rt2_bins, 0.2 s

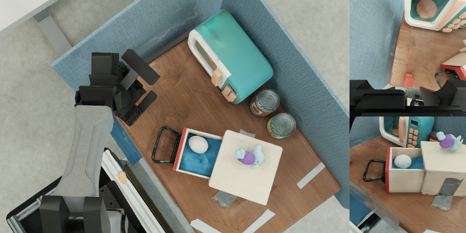R 198 236 84, 38 5 -92, 18 -98 2, 73. Camera 208 28 1029, 8 12 -99, 82 -57 0

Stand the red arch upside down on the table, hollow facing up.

0 132 130 132 122 154 125 1
